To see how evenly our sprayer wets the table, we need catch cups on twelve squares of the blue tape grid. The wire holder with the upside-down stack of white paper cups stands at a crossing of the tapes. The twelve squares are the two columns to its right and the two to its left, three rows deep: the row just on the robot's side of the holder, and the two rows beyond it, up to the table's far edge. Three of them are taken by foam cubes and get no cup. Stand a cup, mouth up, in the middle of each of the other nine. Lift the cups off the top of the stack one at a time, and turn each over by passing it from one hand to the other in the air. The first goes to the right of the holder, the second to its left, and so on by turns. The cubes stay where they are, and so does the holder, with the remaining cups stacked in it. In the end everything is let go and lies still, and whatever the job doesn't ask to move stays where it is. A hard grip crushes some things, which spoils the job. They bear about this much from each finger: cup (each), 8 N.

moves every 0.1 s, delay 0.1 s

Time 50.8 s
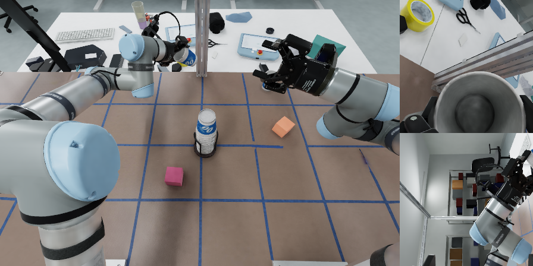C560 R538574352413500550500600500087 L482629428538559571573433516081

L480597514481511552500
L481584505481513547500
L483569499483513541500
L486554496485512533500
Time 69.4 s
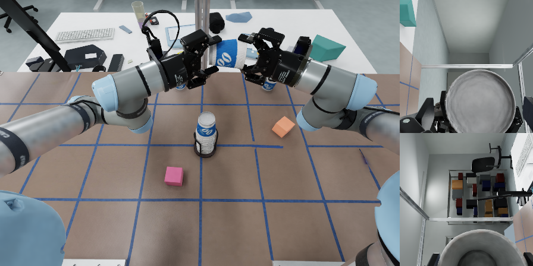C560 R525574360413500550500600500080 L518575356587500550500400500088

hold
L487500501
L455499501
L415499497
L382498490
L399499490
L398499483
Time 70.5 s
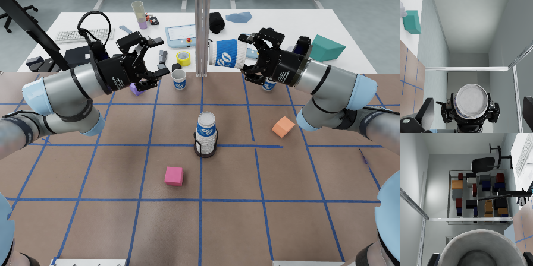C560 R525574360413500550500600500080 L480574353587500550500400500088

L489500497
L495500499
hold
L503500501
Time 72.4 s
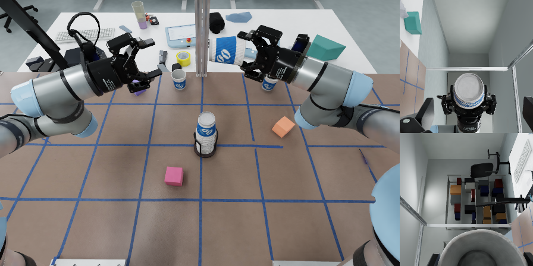C560 R525576366416502554502600500080 L477574352587500550500400500088

R506543606501519481500
R507557615500520475500
R505549589499515479500
R505561590498515474500
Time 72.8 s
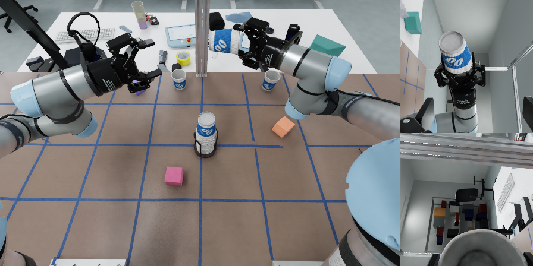C560 R527585390426512566516599500080 L477574352587500550500400500088

R505573589496514469500
R506590592495513462500
R505575571495510468500
R505585566494508463500
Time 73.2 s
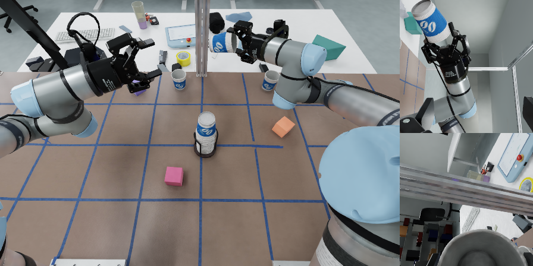C560 R529601412440531574539592493080 L477574352587500550500400500088

R506593558492505458500
R507604553489501452500
R509610544487498447500
R510610532485494445500
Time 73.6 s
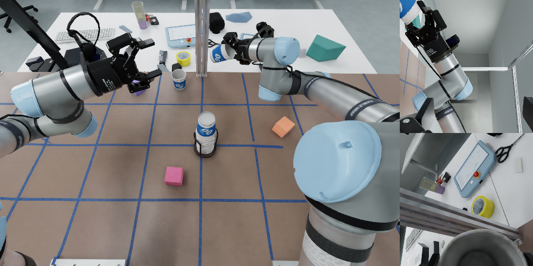C560 R531623428458553573566573485080 L477574352587500550500400500088

R511603520484490446500
R511592510483488449500
R511579502484487454500
R510565497485487460500
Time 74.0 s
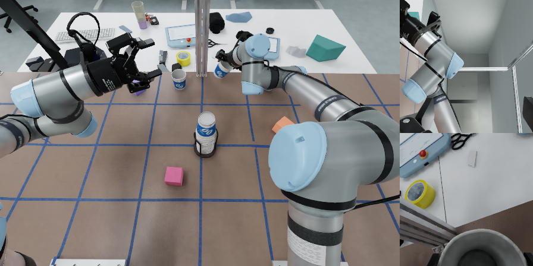C560 R534648434483576562592535482080 L477574352587500550500400500088

R508550494487488467500
R506535494490491476500
R504522496493494485500
R503512498496496491500
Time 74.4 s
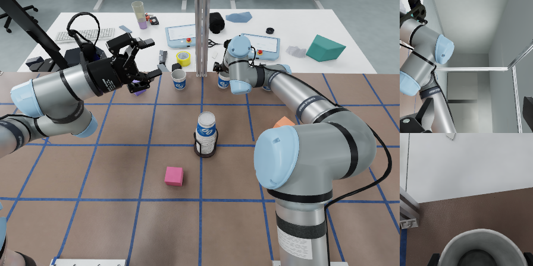C560 R536661433501585552599506489080 L477574352587500550500400500088

R501506499498498496500
R501503500
hold
hold
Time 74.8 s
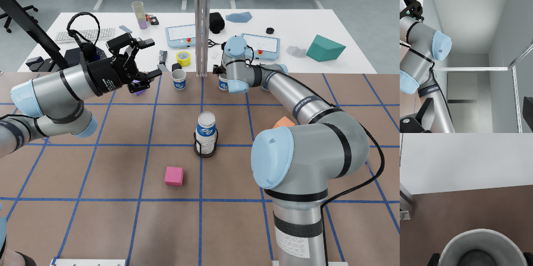C560 R536663432504587550600500491080 L477574352587500550500400500088

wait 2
R500501500500500500507
R500501500500500500507
R500501500500500500507
R500500500500500500507
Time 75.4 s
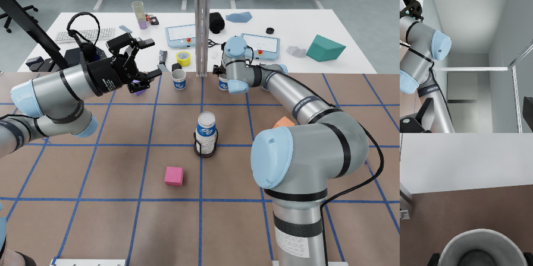C560 R536664432504587550600500491082 L477574352587500550500400500088

hold
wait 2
R500481500
R500447499
R500430498
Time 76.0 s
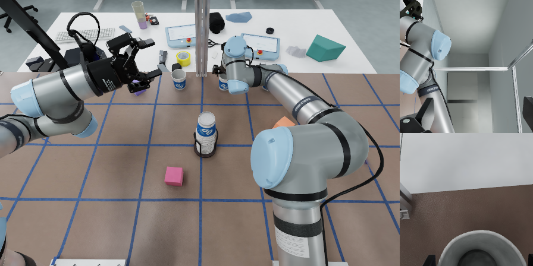C560 R536663432504587549600500491087 L477574352587500550500400500088

R500434499
R500451499
R500470499
R500483499
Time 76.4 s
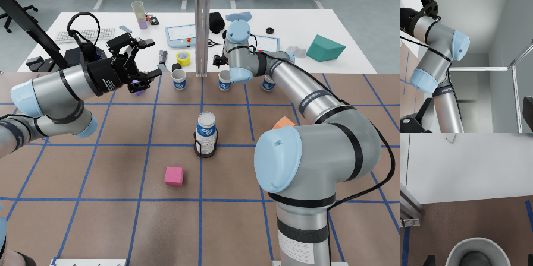C560 R536649432504587549600500491087 L477574352587500550500400500088

R500489499
R500493500
R499497500
hold
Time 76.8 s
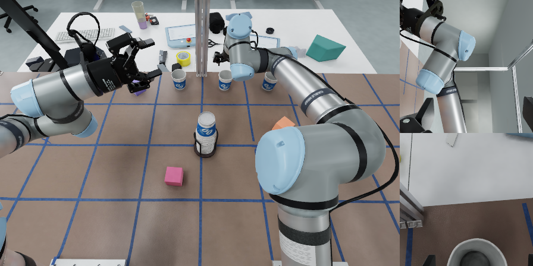C560 R536646432504587549600500491087 L477574352587500550500400500088

hold
R500503500
R500503500
R500503500
R500503500
R501503500
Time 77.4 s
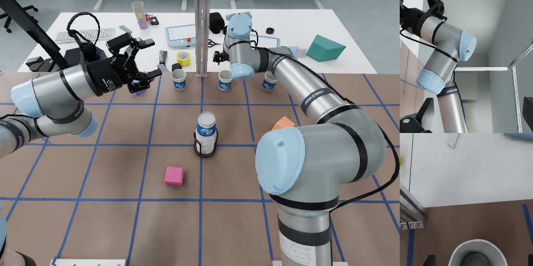C560 R536645432504587550600500491087 L477574352587500550500400500088

R500503500
R500502500
R498500496
R490491486
R479479470
R467462450500499500500
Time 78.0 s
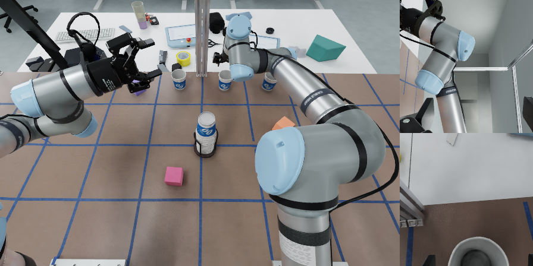C560 R535646430504587549600500491087 L477574352587500550500400500088

R456447428
R449439405500498500500
R459450420
R459448404501497500500
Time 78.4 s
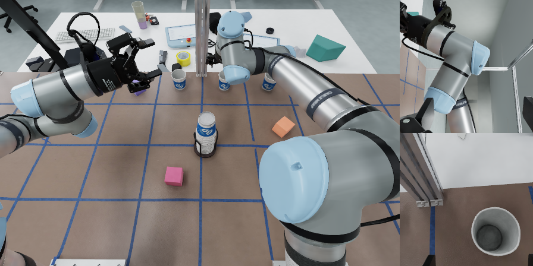C560 R525636416504587549600500492087 L477574352587500550500400500088

R460448389
R469459408
R471458391501498500500
R475461378501497500500
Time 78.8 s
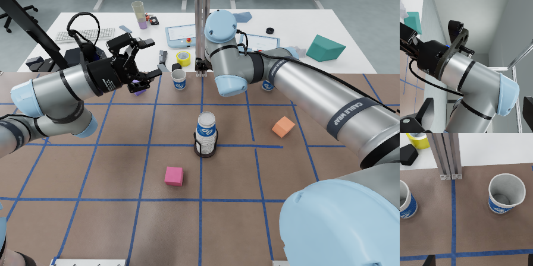C560 R515625393503587549600500494087 L477574352587500550500400500088

R482470401
R486472389
R491477384
R495481378501498500500
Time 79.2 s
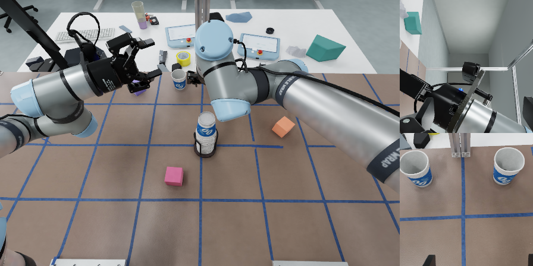C560 R509618367502587549600500496087 L477574352587500550500400500088

R500486382
R503491397501498501500
R504494422
R504496449
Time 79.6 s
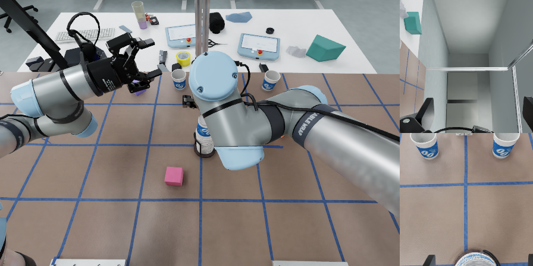C560 R508615339502587550600500498087 L477574352587500550500400500088

R503497471
R502497485
R501497493
R500497497
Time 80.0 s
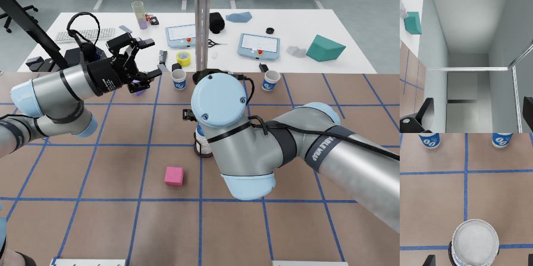C560 R509614330501587550600500498087 L477574352587500550500400500088

R500498500
R499499502
R499500503
R499500503
